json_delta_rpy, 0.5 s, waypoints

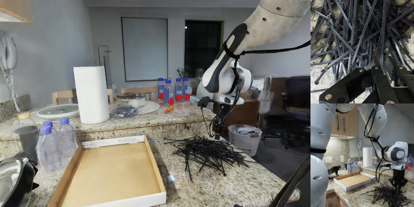R 516 -154 65, 2 6 -100, 65 -76 -3, 17. Camera 14 425 408, 87 -43 -24, -45 -89 -2

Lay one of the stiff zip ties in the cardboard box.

{"arm": {"position": {"x": 1.7, "y": 0.8, "z": -20.5}, "rotation": {"roll": -0.7, "pitch": -1.3, "yaw": 0.1}}}
